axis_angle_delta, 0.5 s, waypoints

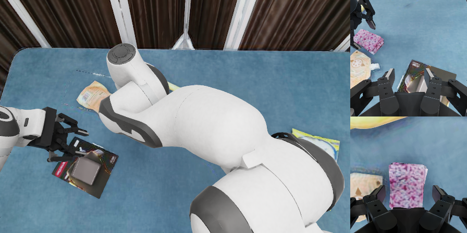R 578 121 39, -2 -2 -100, -39 -92 2, 79. L 424 271 133, 2 -60 -80, -100 -4 0, 52. Camera 232 -8 874, 36 1 -93, 4 -100 1

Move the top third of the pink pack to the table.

right position: 0.3 0.2 0.0; rotation: 0.77 -0.62 0.19 1.2; gripper: 7.9
left position: 0.0 0.0 0.0; rotation: -0.81 0.58 0.09 0.3
